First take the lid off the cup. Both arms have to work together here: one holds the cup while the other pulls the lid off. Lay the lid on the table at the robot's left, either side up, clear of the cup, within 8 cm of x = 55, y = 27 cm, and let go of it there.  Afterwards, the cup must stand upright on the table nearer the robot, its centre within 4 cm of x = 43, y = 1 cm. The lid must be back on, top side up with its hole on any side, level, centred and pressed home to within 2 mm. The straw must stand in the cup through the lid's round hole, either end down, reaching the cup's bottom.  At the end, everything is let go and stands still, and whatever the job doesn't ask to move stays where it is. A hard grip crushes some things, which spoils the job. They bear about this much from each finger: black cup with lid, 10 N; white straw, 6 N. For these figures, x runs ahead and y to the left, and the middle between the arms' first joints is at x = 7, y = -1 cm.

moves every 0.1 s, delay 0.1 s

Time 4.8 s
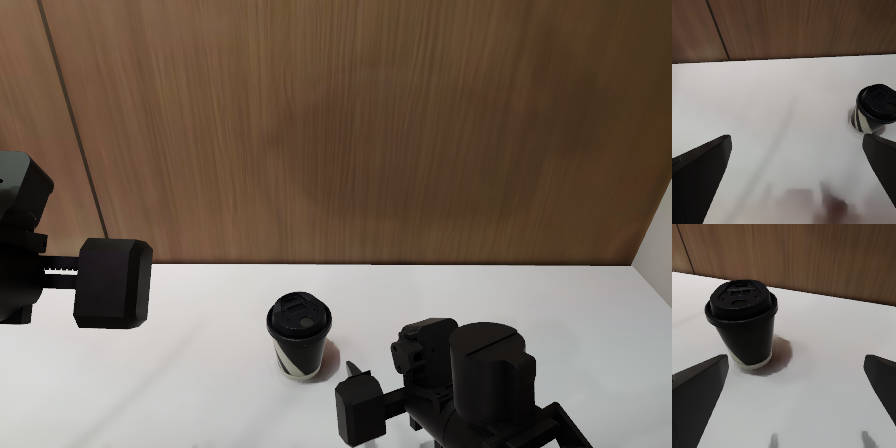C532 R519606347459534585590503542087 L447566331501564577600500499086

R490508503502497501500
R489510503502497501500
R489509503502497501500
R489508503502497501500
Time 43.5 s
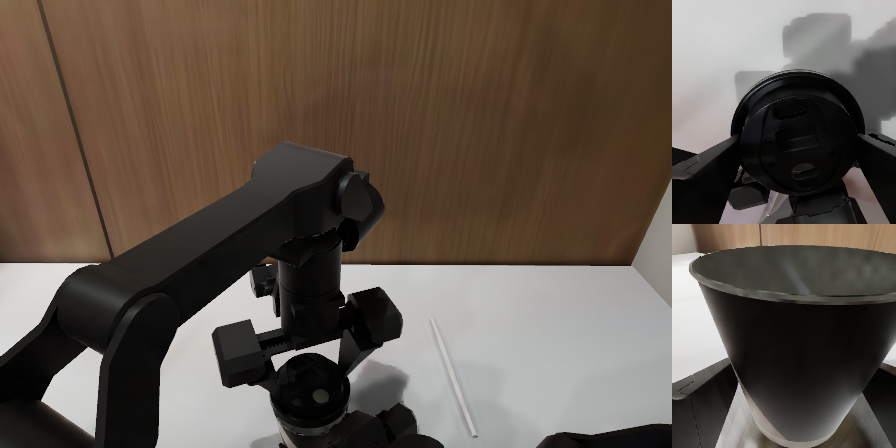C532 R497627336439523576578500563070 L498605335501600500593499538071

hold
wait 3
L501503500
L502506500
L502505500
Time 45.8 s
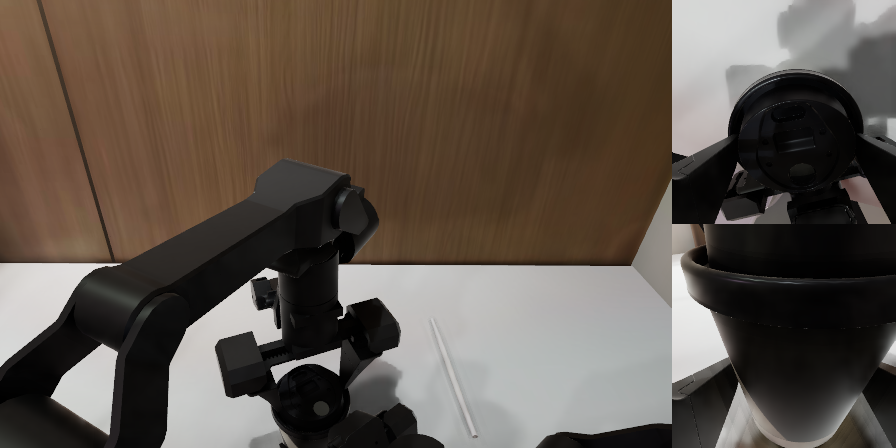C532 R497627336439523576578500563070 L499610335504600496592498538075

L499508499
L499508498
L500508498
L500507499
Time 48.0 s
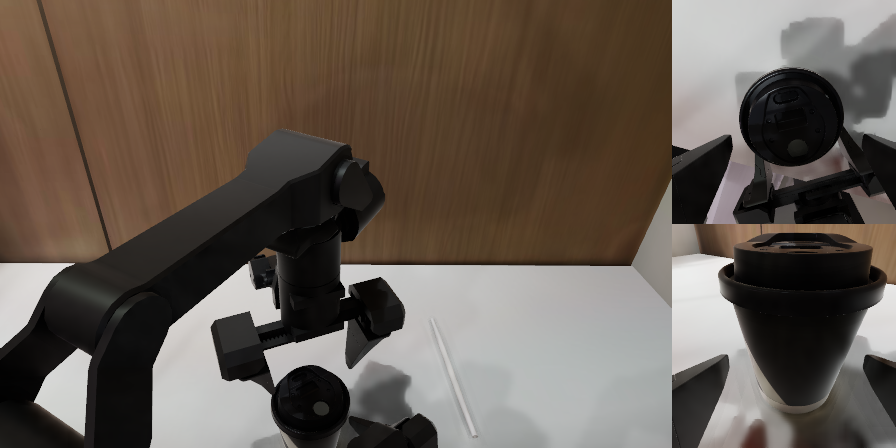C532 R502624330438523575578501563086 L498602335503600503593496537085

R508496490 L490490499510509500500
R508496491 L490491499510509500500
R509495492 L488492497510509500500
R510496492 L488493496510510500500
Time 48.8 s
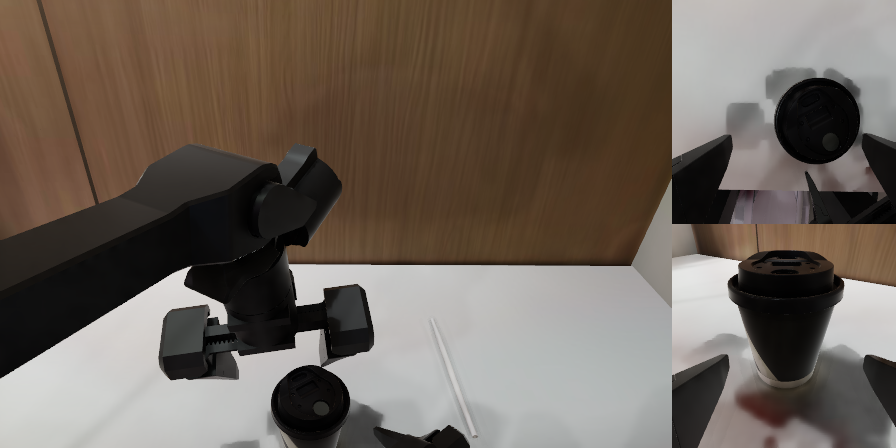C532 R509620325441526577580501561086 L490595333508595529599488511085

R513497503496505499500 L487497495510510500500
R513498503496505498500 L488497495510509500500
R513499505495505498500 L491498495508507500500
R513500508495505498500 L493498496506506499500
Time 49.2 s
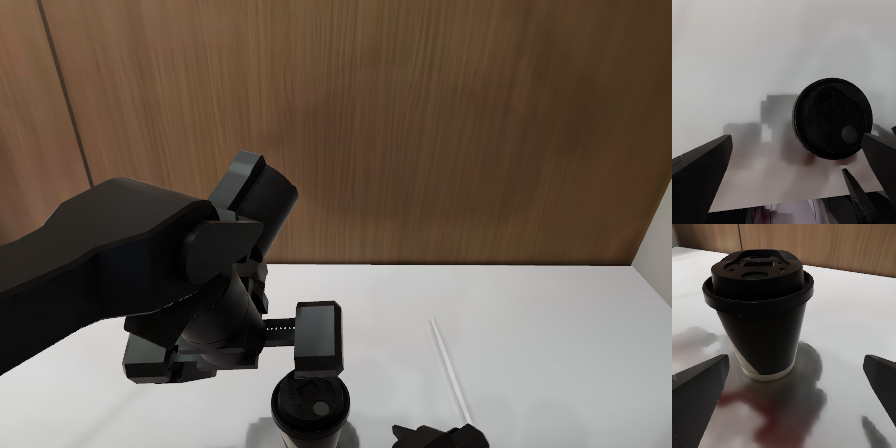C532 R514619326447531579583503555086 L485594331513591540599488496085

R513499510495506498500 L493499496505506499500
R512498509495506498500 L493498496506506499500
R513499509495506498500 L493499496506506500500
R509499506497504499500 L495499498504504500500
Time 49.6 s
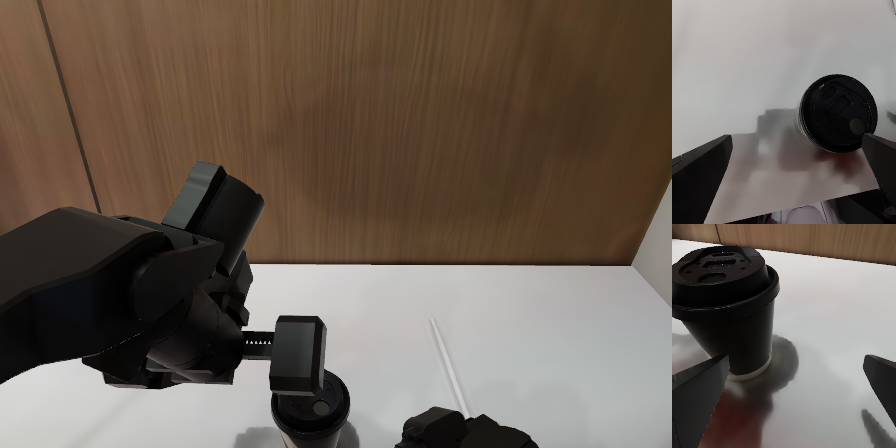C532 R519618329454538580588504548086 L482594329517587546598487487085

R509500506497504499460 L496499498504504500500
R511500507496505498460 L494499497505504500500
R514501508495505498460 L493499496505505500500
R514501507495505498477 L493499496505506500500
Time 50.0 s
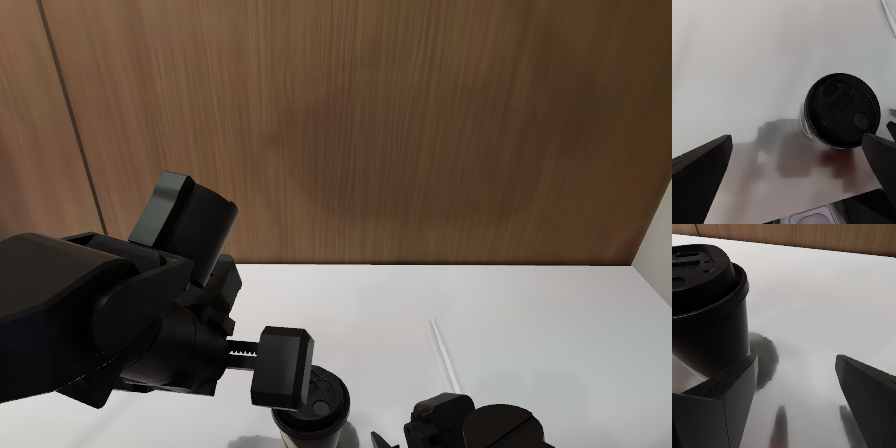C532 R523618332460544581591504542038 L479593328520584551597488481085

R514500508496506498500 L494499496506506499500
R509501506497504498500 L496499497504504499500
R510502505497504498500 L495499497504504500500
R512502505496505499500 L494498497505505500500
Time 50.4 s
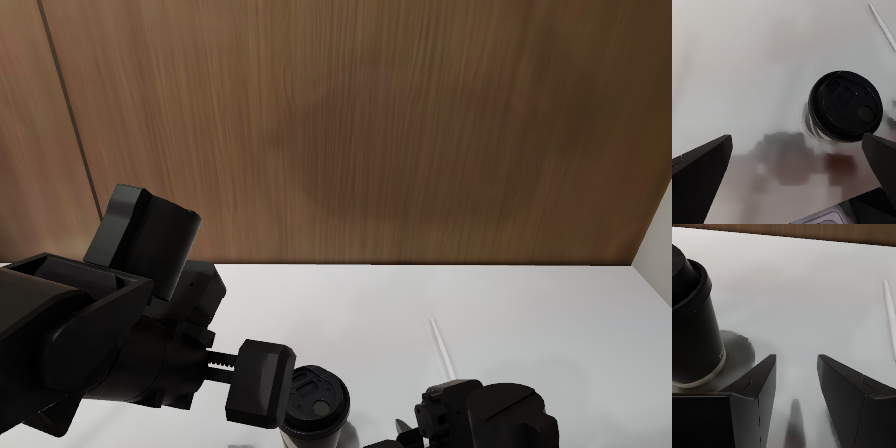C532 R528619335467549581593504536026 L477593327525580555596489474085

R514503506495506498500 L493499497506505500500
R514502507495506498500 L493499496506505500500
R514503507495506498500 L494499496506506500500
R510502505497504499500 L496499497504504500500
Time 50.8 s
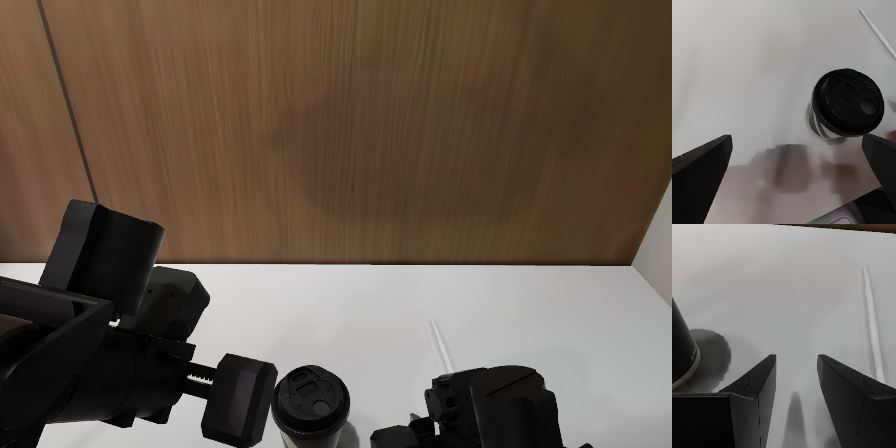C532 R533619337474555580596504528026 L474592326528576559594491467085

R510502504496504499500 L495499497504504500500
R512502505496504498500 L495499497504505499500
R514503505495505498500 L494499497505505499500
R512503505496505498500 L495498497505505500500
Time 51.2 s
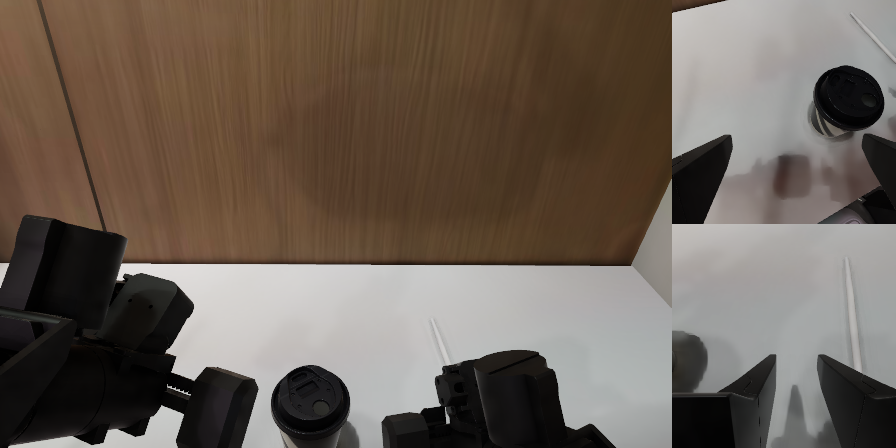C532 R538620339481560578598503522026 L472592324533571562591493459085

R510503504496505499500 L495499497505504500500
R510503504497504499500 L496499497504504500500
R508503503497503499500 L496499498503503500500
R507501503498502499500 L497499498503503500500
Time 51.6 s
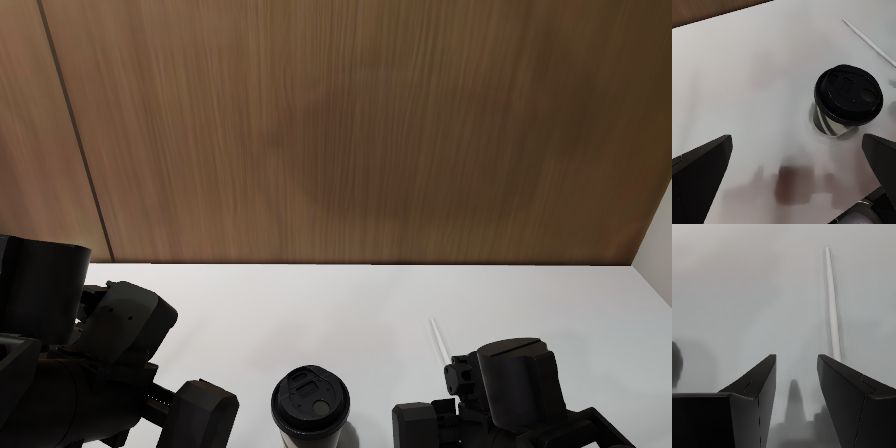C532 R542621341486564576599503516026 L470591323536568564589495455085

R506502502 L497499498503502500500
R506502502499501499500 L497499498502502500500
R507502502498502499500 L497500498502502500500
R505501503 L498500498502502500500
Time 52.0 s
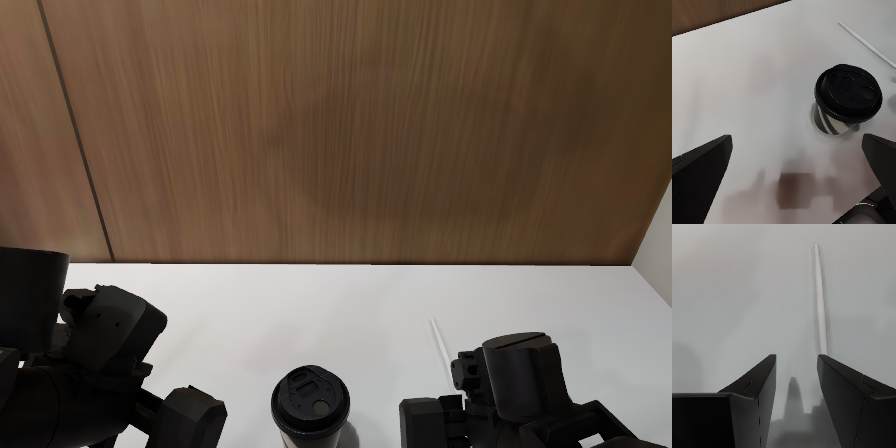C532 R544622342488565575599502514026 L469591323538566565588496452085

R505501502 L498499499502502500500
R504501502499501500500 L498499499502502500500
R504501502 L498500499
R505502501499501499500 L498499499502502500500
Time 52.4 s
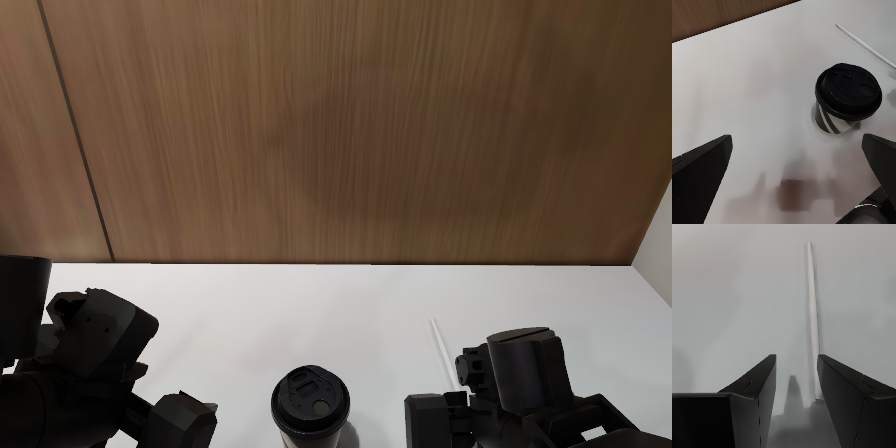C532 R546622343490566574599502512026 L468591322539564566587498450085

R504501501499501499500 L498499498502502500500
R504502501 L498499498502502500500
R505501502499501500500 L498499499502501501500
R505501502498501499500 L498499499502501500500
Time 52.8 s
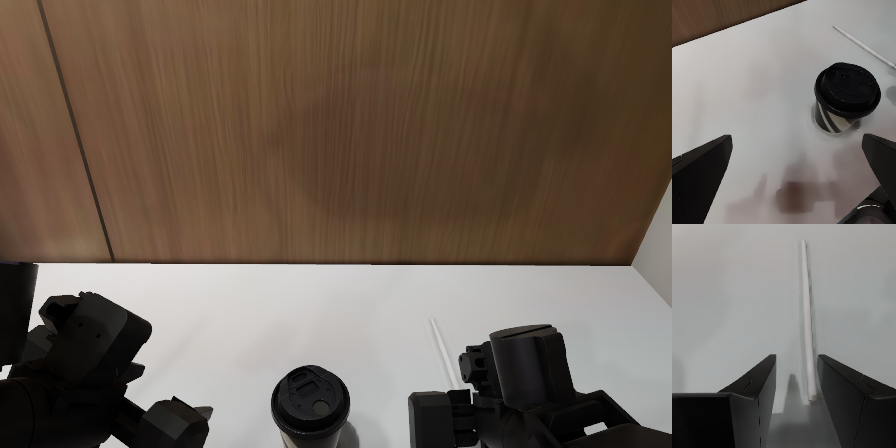C532 R547622343491567574599502511026 L467591322541563566586499448085

R504501502 L498500499502502500500
R504502501499501500500 L498500499
R503501501
hold
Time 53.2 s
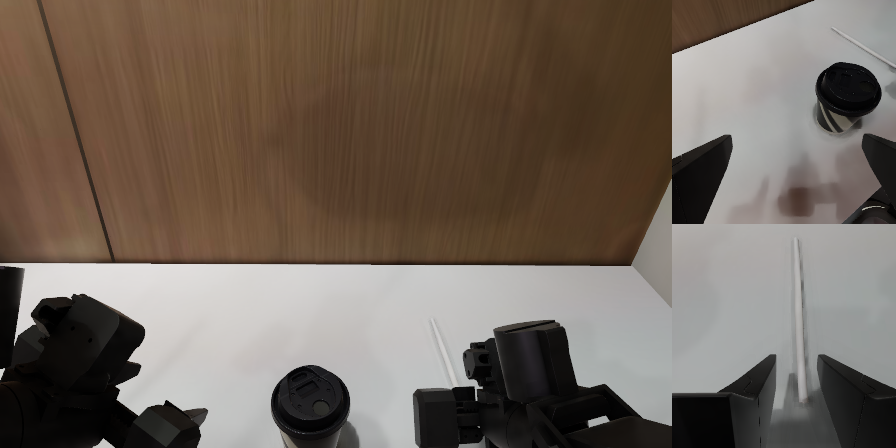C532 R549622344492568573600501510026 L466591321542561567585501447085

hold
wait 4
R501502502
R500502503
R501503504
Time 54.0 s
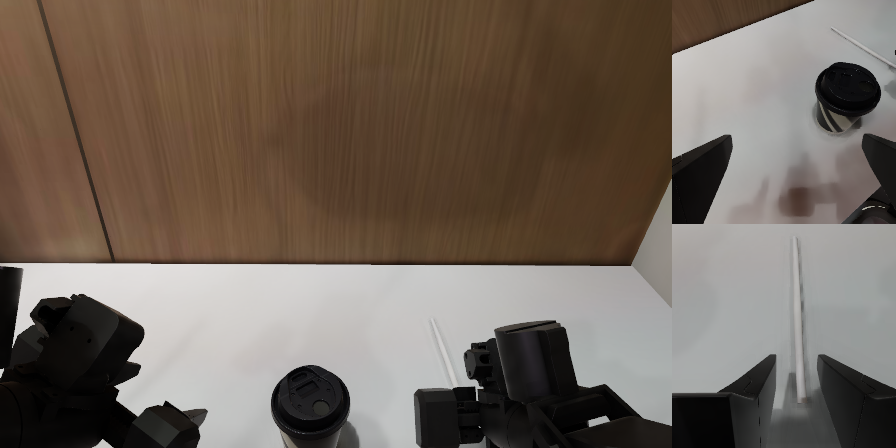C532 R549623344492568573600501509026 L466591321542561567585500447085

R500503504
R500502504
R500502504
R500502504
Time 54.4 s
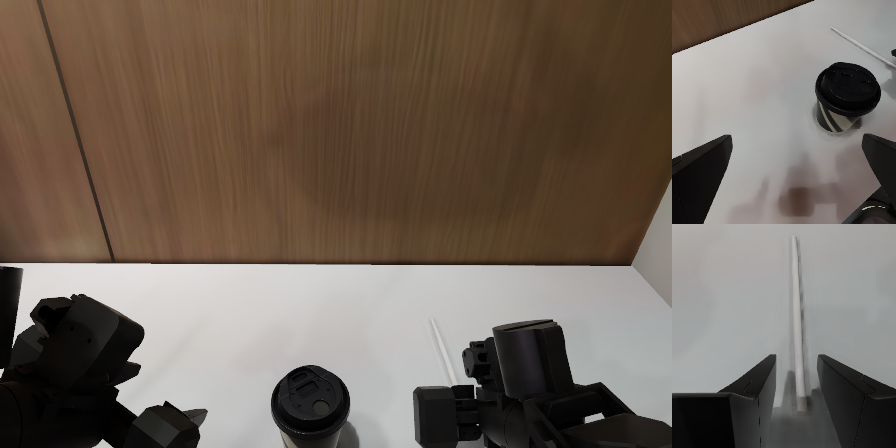C532 R549624346492568573600501509026 L466591321542561567585500447085

R500502504
R500503503
R500502503
R500503504
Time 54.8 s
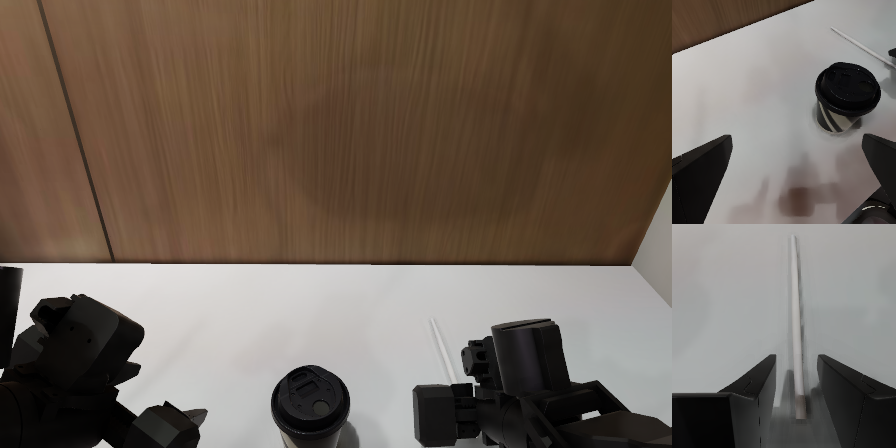C532 R549625347492568573600501509026 L466591321542561567585500447085

R501503504
R501502504
R500503504
R500502504
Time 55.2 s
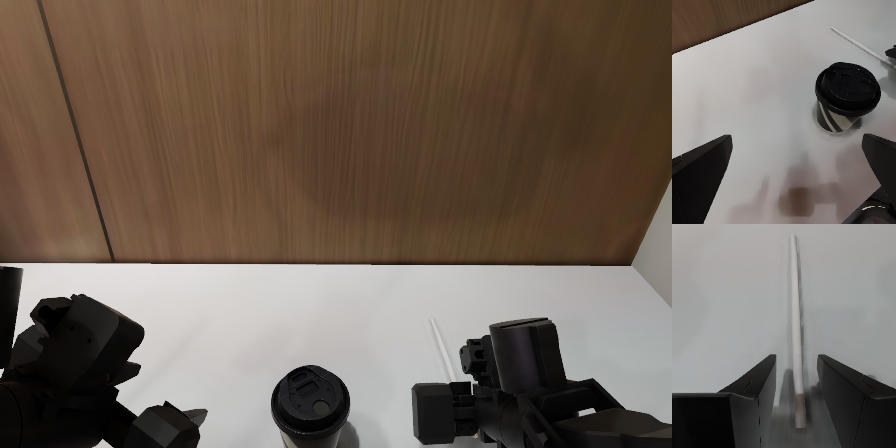C532 R549626349492568573600501509026 L466591321542561567585500447085

R501502504
R500503503
R500503504
R500502504
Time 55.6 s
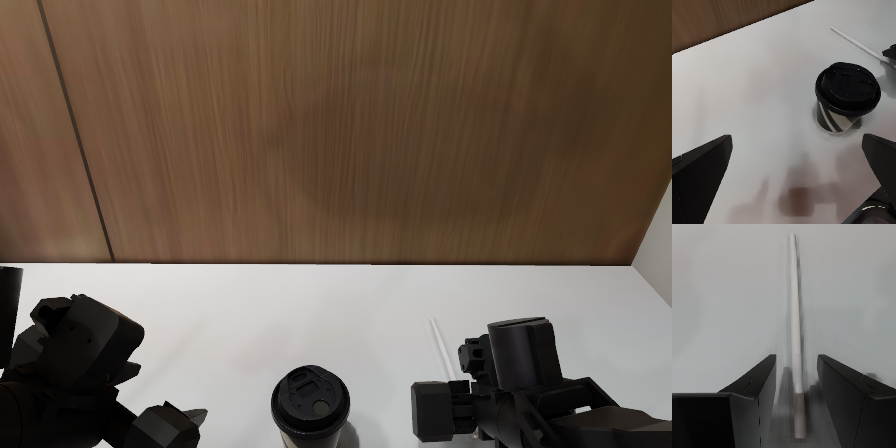C532 R549628350492568573600501509026 L466591321542561567585500447085

R500503504
R500502504
R500502504
R500503504
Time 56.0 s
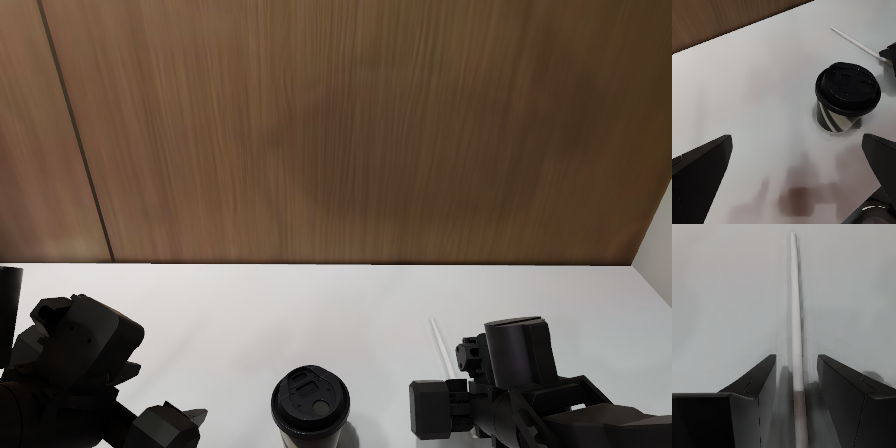C532 R549629352492568573600501509026 L466591321542561567585500447085

R500503504
R500502504
R501502504
R501502504
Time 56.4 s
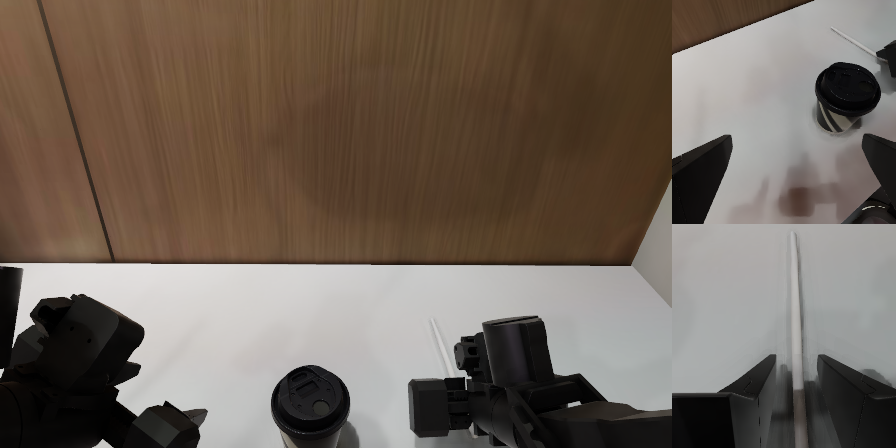C532 R549630353492568573600501509026 L466591321542561567585500447085

R500502504
R500502504
R499503504
R499502504
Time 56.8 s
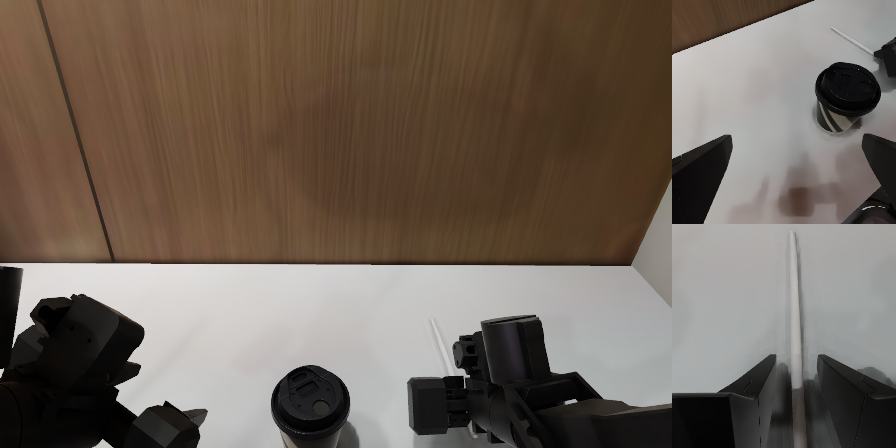C532 R549631354492568573600501509026 L466591321542561567585500447085

R500503504
R500503504
R500502504
R499502503
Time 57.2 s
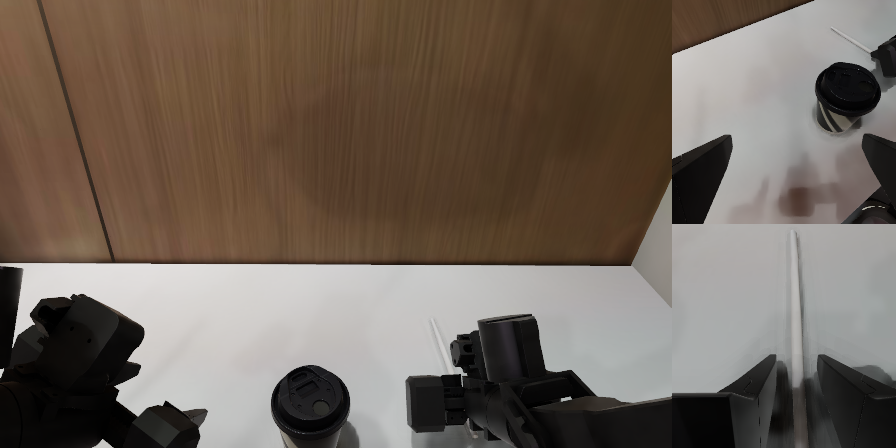C532 R549632356492568573600501509026 L466591321542561567585500447085

R499502504
R500504502
R500504501
R500500500
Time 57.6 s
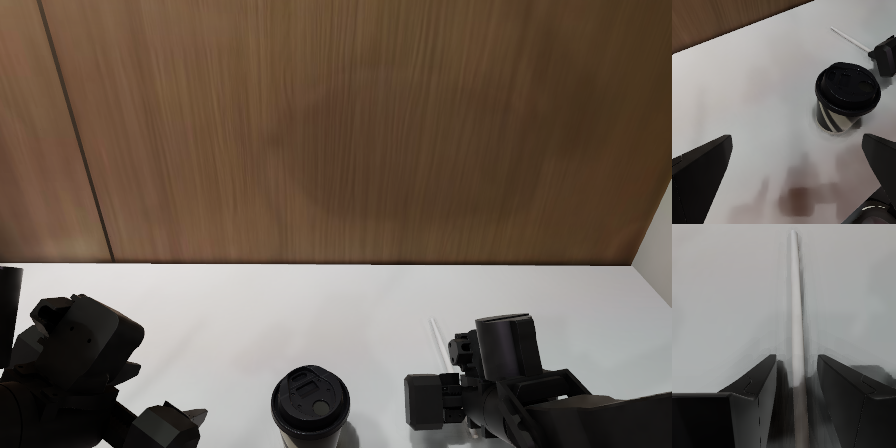C532 R549633357492568573600502509026 L466591321542561567585500447085

R500500500
hold
hold
hold
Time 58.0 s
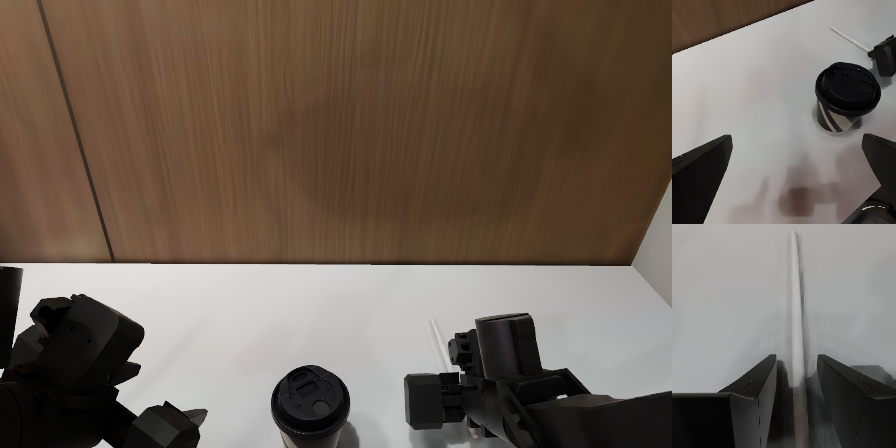C532 R549633357492568573600501509026 L466591321542561567585500447085

hold
R500500500500500500482
R501501500500500500482
R500499500501500500495
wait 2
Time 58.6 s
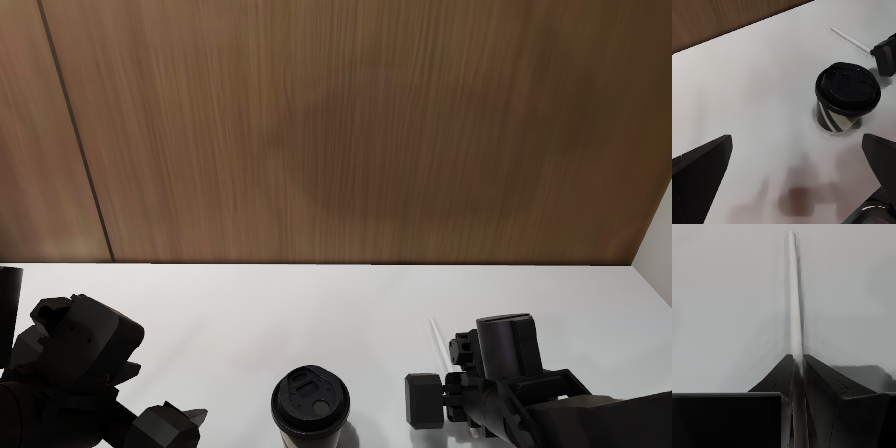C532 R549633358492567573600501509006 L466591321542561567585500447085

hold
hold
R499496499
R497492499
R496485498
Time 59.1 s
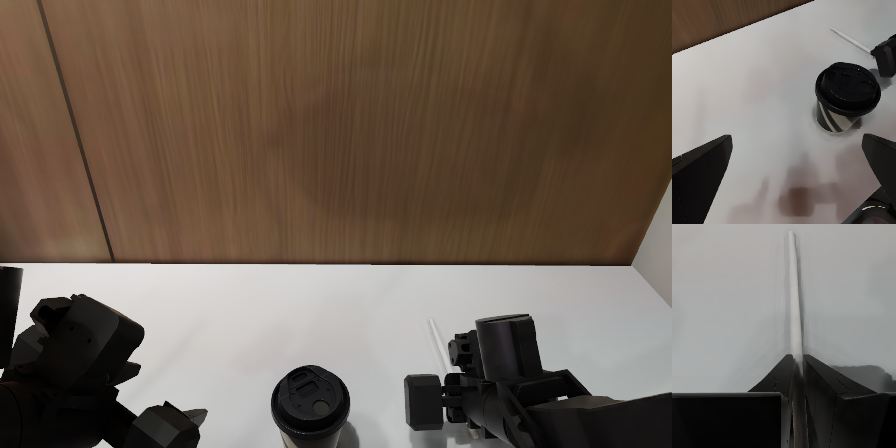C532 R549632357492568573600501510006 L466591321542561567585500447085

R495480499
R496482499
R497486500
R499493500
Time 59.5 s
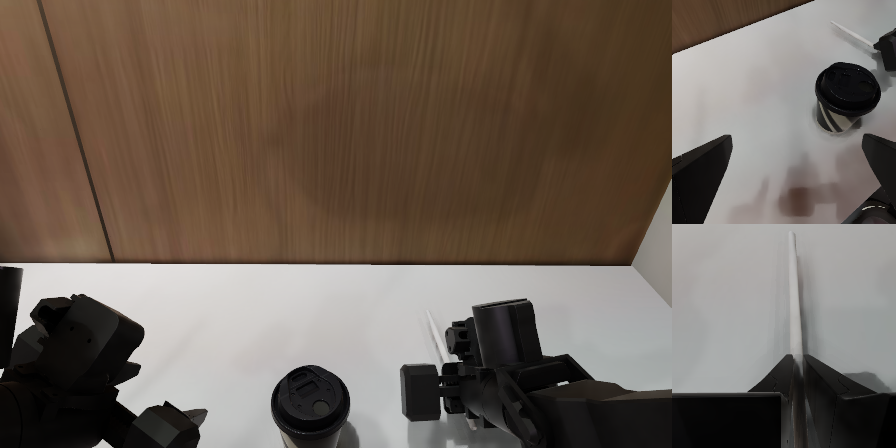C532 R547626356492568573599501510006 L466591321542561567585500447085

R500496501
R500498501
hold
R501499501
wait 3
R497495499499503505500
R494491497499505509500
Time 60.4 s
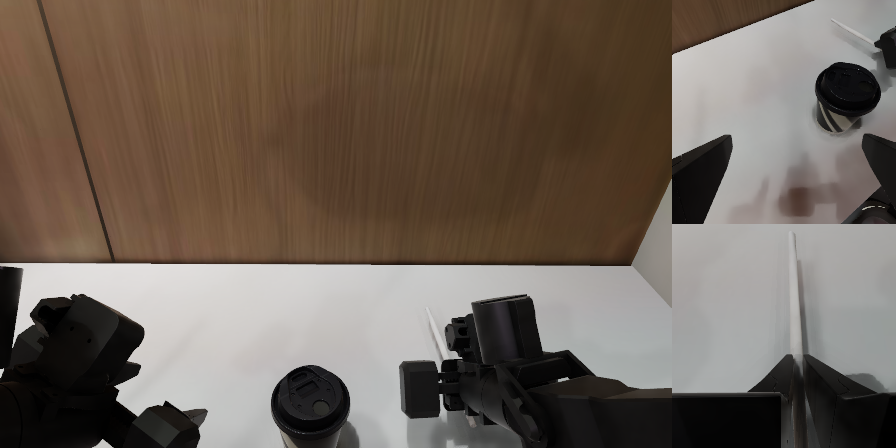C532 R547625356492568573600502509006 L466591321542561567585500447085

R490485495498508513500
R487482494497509515500
R486481493497510517500
R486481493497510517500
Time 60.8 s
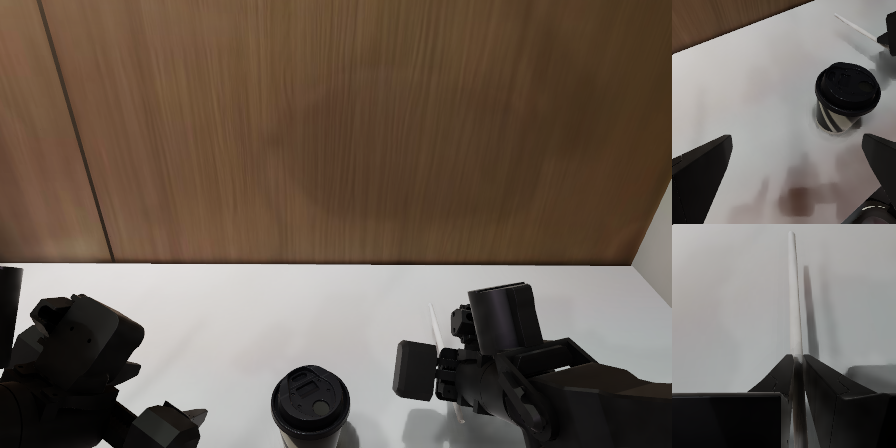C532 R543620354488569572598520497006 L466591321542561567585500447085

R487482492496510517500
R487481493496511517500
R486481493496510517500
R486481493496510517500
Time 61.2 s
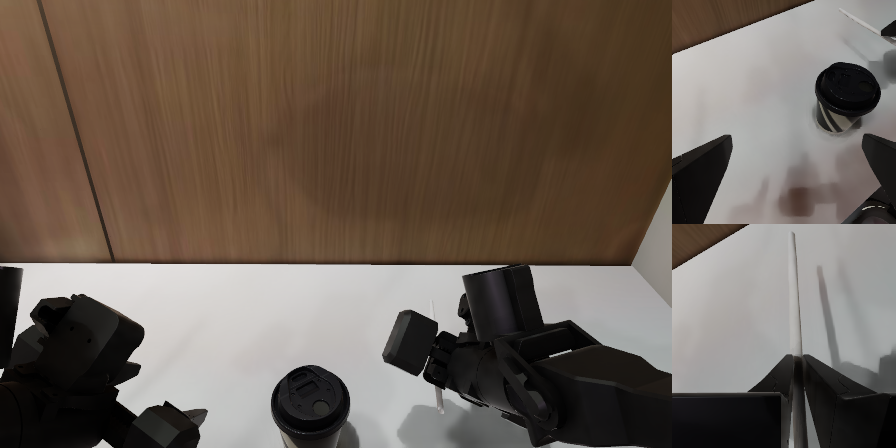C532 R537613351482569570589541482006 L466591321542561567585500447085

R487480492495510517500
R486481492495510516500
R486480492495510516500
R486481493494510516500
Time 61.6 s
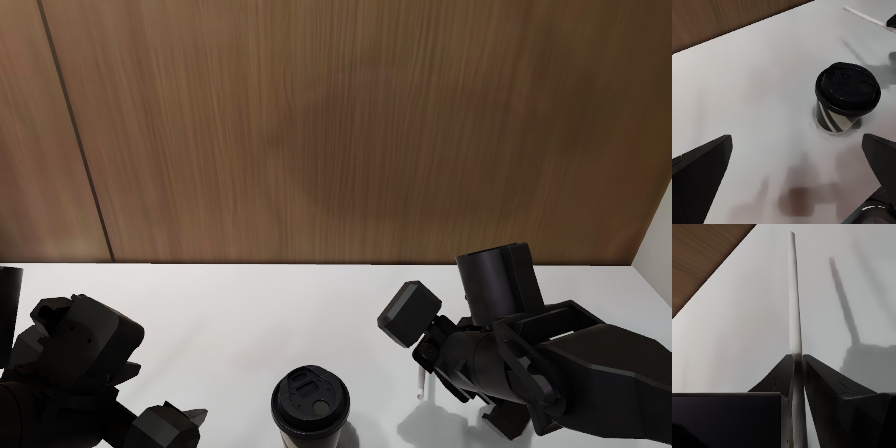C532 R532605348477569568574558466006 L466591321542561567585500447085

R487481492493510516500
R487481493494510516500
R486481492493510516500
R486481493493511516500
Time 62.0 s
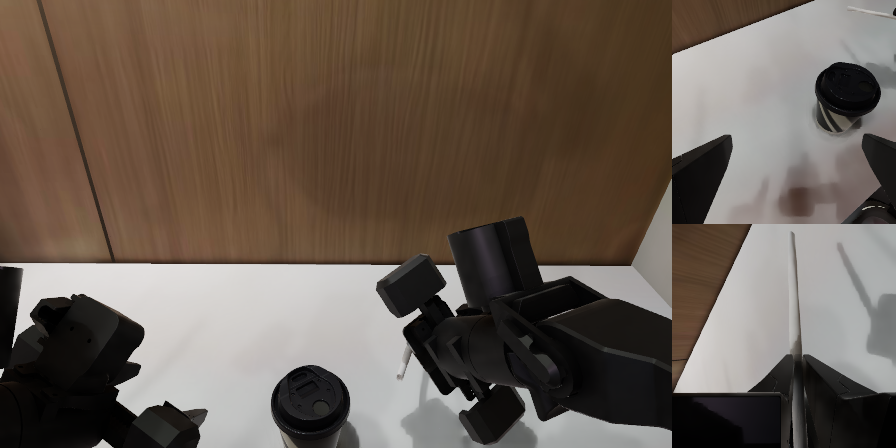C532 R526598344471570565551569449006 L466591321542561567585500447085

R486481492493511516500
R487481492492510515500
R487481492492510515500
R487481492492510515500
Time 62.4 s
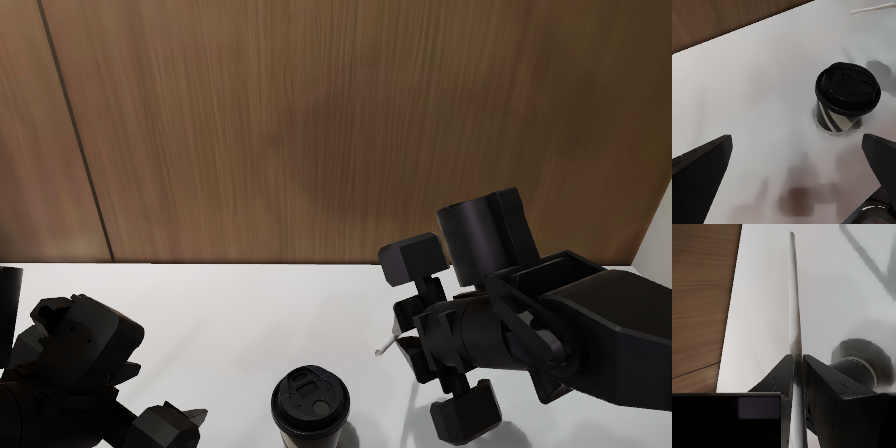C532 R521591341466570563531571437006 L466591321542561567585500447085

R485481492491510515500
R486481493491510514500
R486481492491511514500
R487482492490511514500
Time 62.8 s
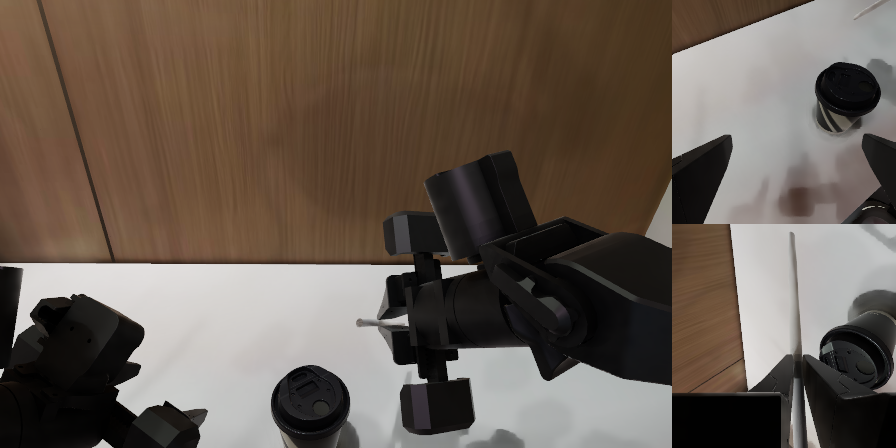C532 R515584338461570560507567426006 L466591321542561567585500447085

R486482492490510515500
R487481492490510514500
R487481492490510513500
R487481492489511513500
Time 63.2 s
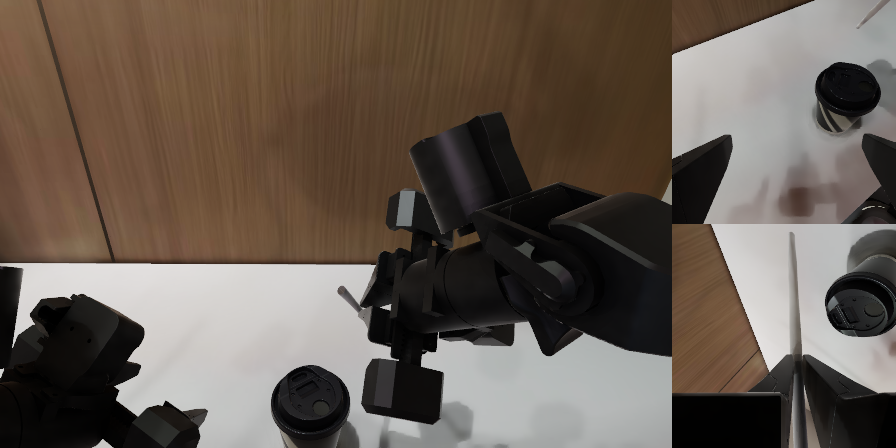C532 R510577335456570556483555418006 L466591321542561567585500447085

R487482492489511513500
R486482492489510513500
R486482492489510513500
R486482492488511513500
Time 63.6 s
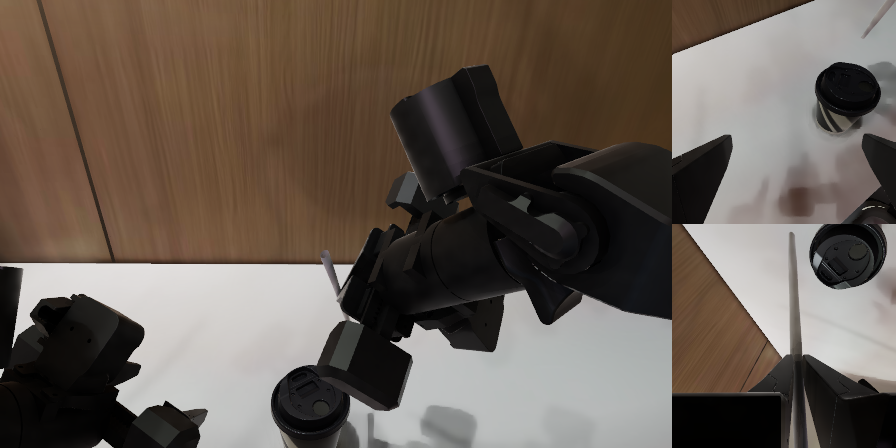C532 R504569332451570552460535415006 L466591321542561567585500447085

R492489495488512512500
R497495498489512511500
R500499500489513511500
R499499500489513511500
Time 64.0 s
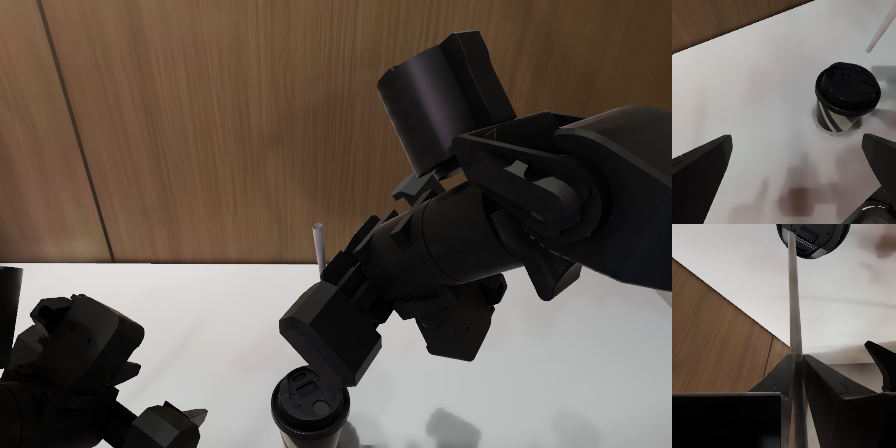C532 R502566330449570549444517419006 L466591321542561567585500447085

R499499500491511509500
R500499500493508507500
R500499500496505504500
hold
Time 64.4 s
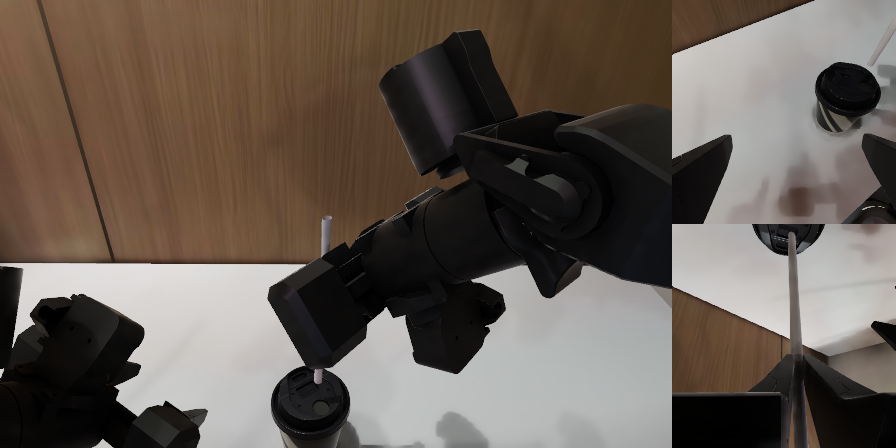C532 R502566330448570549432500427006 L466591321542561567585500447085

hold
hold
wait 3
R502503499
R505507498
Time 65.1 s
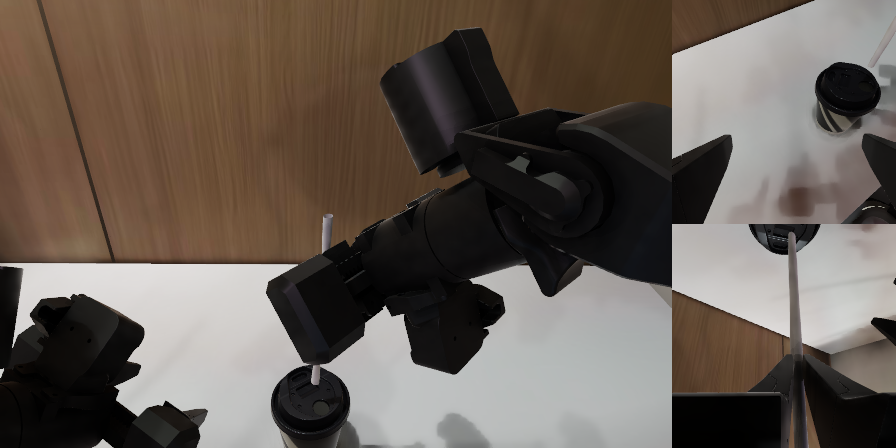C532 R501566330448570548431499427006 L466591321542561567585500447085

R505510498
R505509498
R503510499
R502511499
